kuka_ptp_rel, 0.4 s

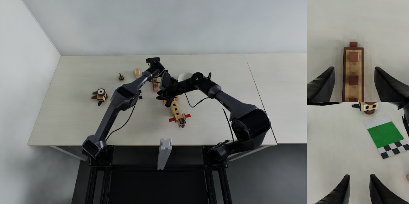R joints 31 87 -61 52 49 -78, 259 -5 224, 10 71 -70, 98 -19 -5, 24. L joints -37 146 -129 24 56 -53, 522 23 59, 48 5 -87, 12 -99 0, 51. Camera -170 16 934, 48 1 -88, 2 -100 0

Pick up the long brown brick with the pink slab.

R: GRIP(24.5)
L: PTP_REL {A1 0.99, A2 5.30, A3 -3.89, A4 2.34, A5 -2.24, A6 -1.23}
L: GRIP(51.0)
